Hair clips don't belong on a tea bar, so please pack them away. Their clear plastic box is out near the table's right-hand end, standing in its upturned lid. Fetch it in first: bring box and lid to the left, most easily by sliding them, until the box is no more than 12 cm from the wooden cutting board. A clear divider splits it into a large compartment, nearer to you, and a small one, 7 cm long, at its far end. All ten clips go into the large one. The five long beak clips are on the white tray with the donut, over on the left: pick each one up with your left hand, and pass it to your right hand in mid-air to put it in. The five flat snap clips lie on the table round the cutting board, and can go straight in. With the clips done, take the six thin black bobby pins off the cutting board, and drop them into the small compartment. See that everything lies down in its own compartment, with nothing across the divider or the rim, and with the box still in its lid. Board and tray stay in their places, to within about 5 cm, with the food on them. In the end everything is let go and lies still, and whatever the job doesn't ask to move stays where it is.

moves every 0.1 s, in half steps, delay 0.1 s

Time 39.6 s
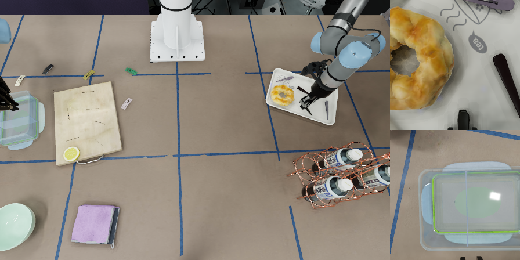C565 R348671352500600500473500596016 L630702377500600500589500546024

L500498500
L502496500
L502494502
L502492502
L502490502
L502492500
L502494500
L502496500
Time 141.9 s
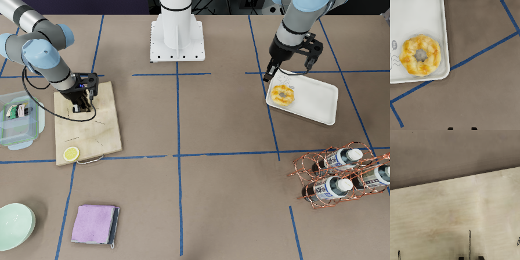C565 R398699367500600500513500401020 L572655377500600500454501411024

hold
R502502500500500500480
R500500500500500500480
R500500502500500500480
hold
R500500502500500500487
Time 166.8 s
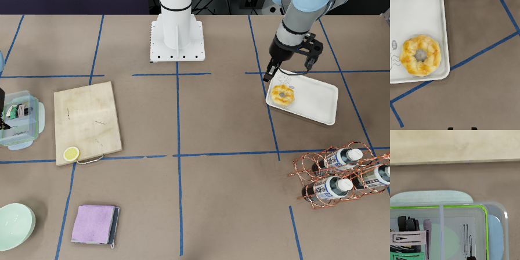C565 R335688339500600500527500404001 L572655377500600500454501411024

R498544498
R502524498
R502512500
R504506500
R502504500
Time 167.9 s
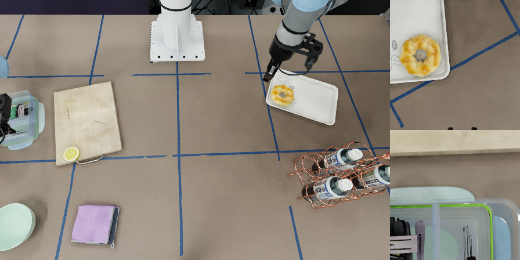C565 R334695338500600500527500404001 L572655377500600500454501411024

R500472500500500500511
R500448500500500500511
R508410504500500500514
R516382511500500500506
R539392524500532500508
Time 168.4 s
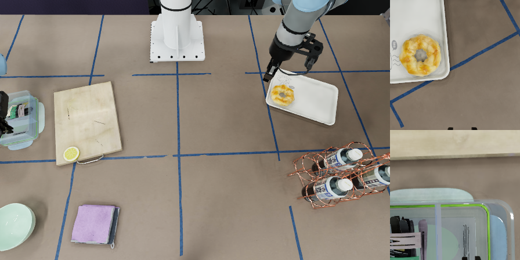C565 R335690338500600500527500404012 L572655377500600500454501411024

R560410537500564500508
R586442552500596500505
R605468563500616500500
R617492569500626500500
R621506571500630500500
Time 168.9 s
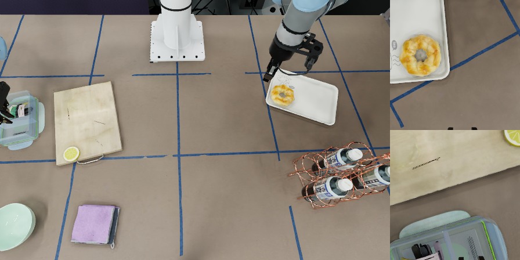C565 R345678344500600500493500400020 L572655377500600500454501411024

R627522576500632500500
R631534578500630500500
R633552578500632500500
R633564578500632500500
R615580567500612500500
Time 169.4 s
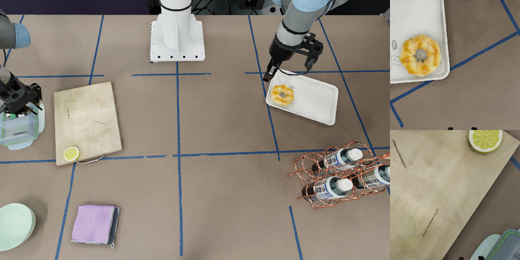C565 R364681355500600500432500427020 L572655377500600500454501411024

R598592556498594498500
R568590541498562498500
R543584526500538500500
R523562515500520500500
R512540509500510500500
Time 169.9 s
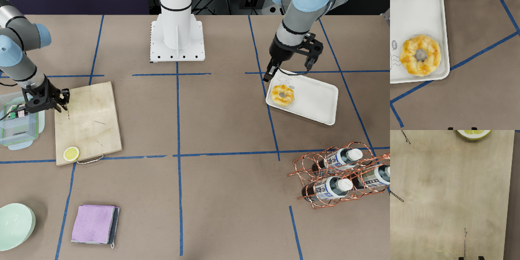C565 R377694363500600500407500463020 L572655377500600500454501411024

R506522504
R502512502
R500506500
hold
hold
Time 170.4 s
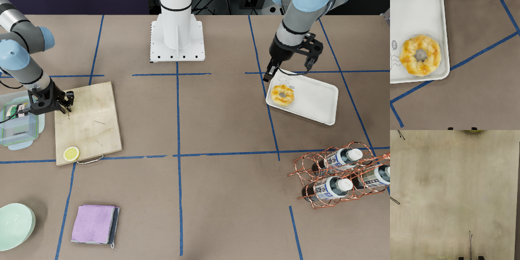C565 R378697363500600500406500466020 L572655377500600500454501411024

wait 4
R504476498
R508452498
R541446486500470500500
R569446475500438500500
R602460464500408500500
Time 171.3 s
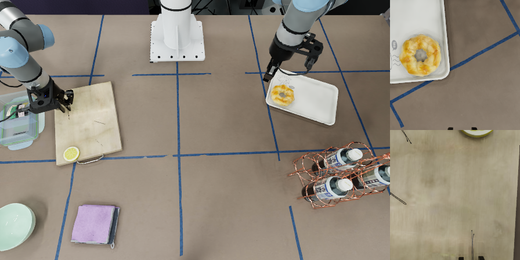C565 R379694363500600500407500463020 L572655377500600500454501411024

R626470456500388500500
R636482452500378500500
R642490450500372500500
R626514458500388500500
R610534463500404500500
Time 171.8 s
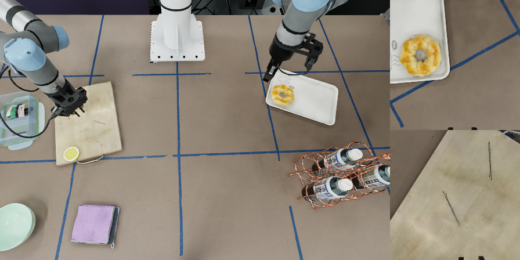C565 R397690356500600500441500419020 L572655377500600500454501411024

R577548473500434500500
R549556484500460500500
R528544491500478500500
R514530497500490500500
R506518498
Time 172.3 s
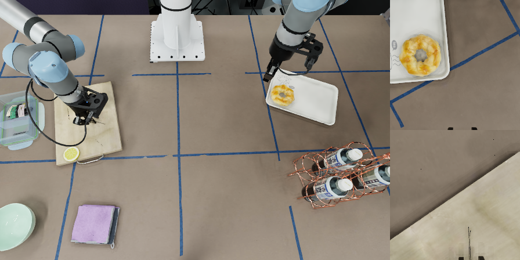C565 R409696353500600500471500404020 L572655377500600500454501411024

R502510500
R502504500
hold
hold
hold
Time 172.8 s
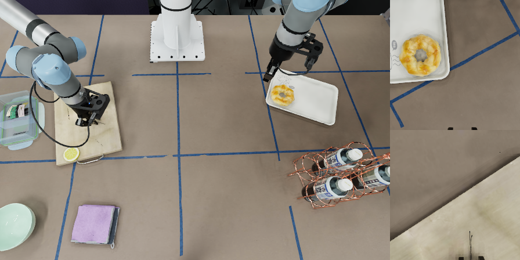C565 R409698353500600500472500404020 L572655377500600500454501411024

hold
hold
R498504500
R498508500
R498510500
R500510500
R500506500
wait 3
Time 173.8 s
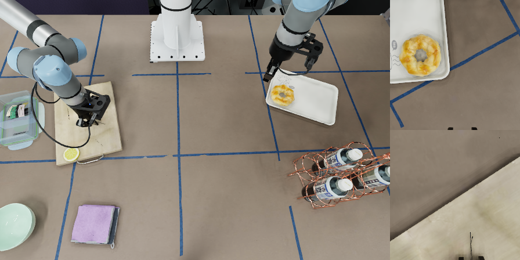C565 R409699353500600500473500404020 L572655377500600500454501411024

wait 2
R500500500500500500480
R500500500500500500480
R500500500500500500480
hold
R500500500500500500487
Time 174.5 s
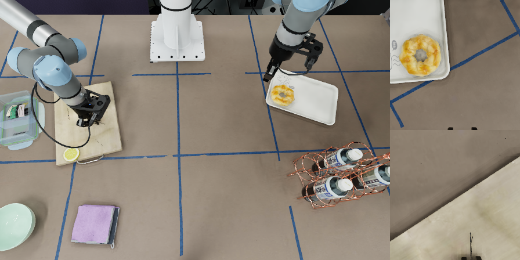C565 R409699353500600500472500404007 L572655377500600500454501411024

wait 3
R498474500
R496448498
R458416492500492500500
R417394482500484500500
R365402474500472500500
